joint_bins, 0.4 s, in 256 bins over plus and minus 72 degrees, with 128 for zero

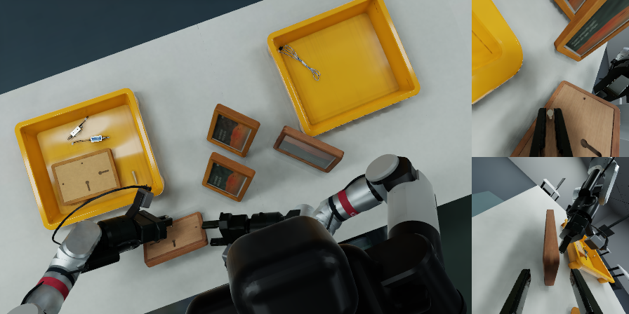R joints -51 -34 97 -96 84 26 -16, 144 119 80, 23 92 -31, 79 1 61, 52. L joints -43 76 -71 -89 -36 -39 -31, 215 218 47, -9 -72 -69, -49 -57 66, 7. Camera 253 -4 1294, 5 -1 -100, -34 -94 -1

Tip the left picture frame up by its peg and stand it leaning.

127 133 127 133 126 127 128 0 128 128 128 128 128 128 128 0
